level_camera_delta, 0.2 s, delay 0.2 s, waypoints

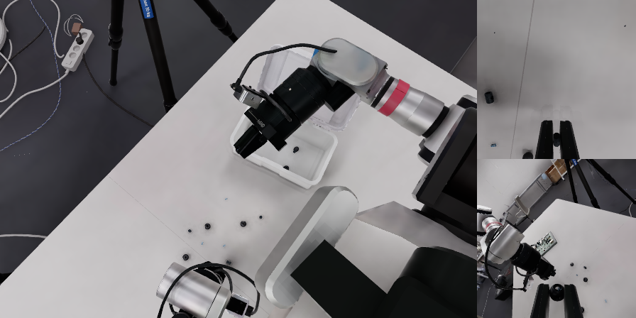R 10 668 236, -74 31 -61, -33 61 71, 14. L -80 902 -38, -1 100 0, -39 0 -92, 6. Camera 940, 0 95 31, 100 0 0

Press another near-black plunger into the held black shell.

R499500500500500500486 L501499502500499499494
